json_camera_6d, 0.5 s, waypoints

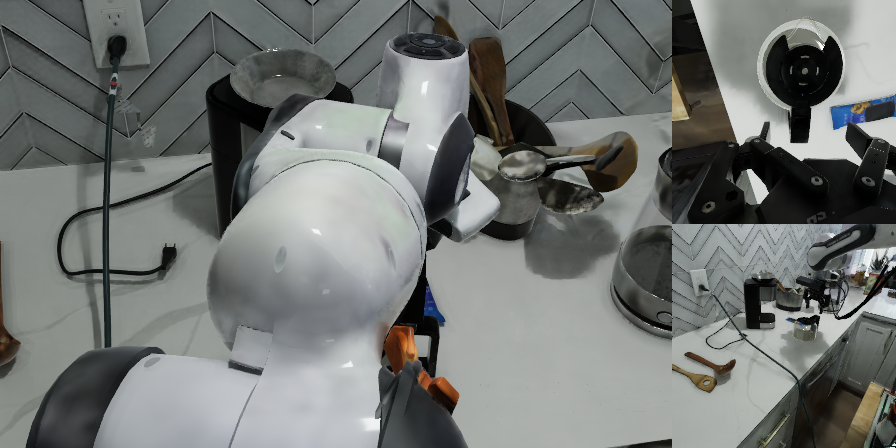R 80 91 1005, -1 74 68, 2 -67 74, 88. Camera 879, 1 -74 -68
{"arm": {"position": [0.080, 0.091, 1.005], "rotation": [-1.000, -0.023, 0.012, 0.024, -0.675, 0.737], "gripper": 0.088}}

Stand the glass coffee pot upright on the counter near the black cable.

{"arm": {"position": [0.089, 0.090, 0.997], "rotation": [-0.999, -0.033, 0.011, 0.030, -0.669, 0.743], "gripper": 0.088}}
